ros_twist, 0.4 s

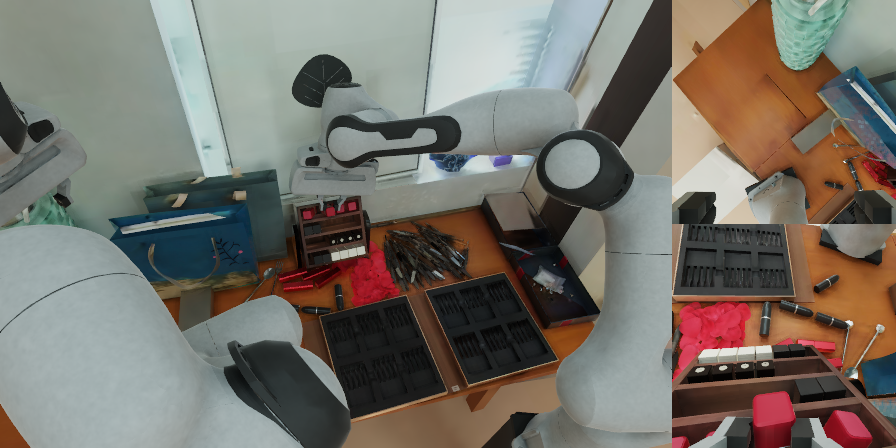R 450 188 193, -34 9 -94, -23 96 18, 19. L 102 562 507, 0 0 -100, 91 -41 0, 78. Camera -259 118 965, 65 5 -76, 8 -100 0

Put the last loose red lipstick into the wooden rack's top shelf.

right_twist: {linear: {x: 0.002, y: 0.000, z: 0.000}, angular: {x: 0.00, y: 0.00, z: 0.00}}
right_gripper: {position: 0.014}
left_twist: {linear: {x: 0.000, y: 0.000, z: 0.000}, angular: {x: 0.00, y: 0.00, z: 0.00}}
left_gripper: {position: 0.078}
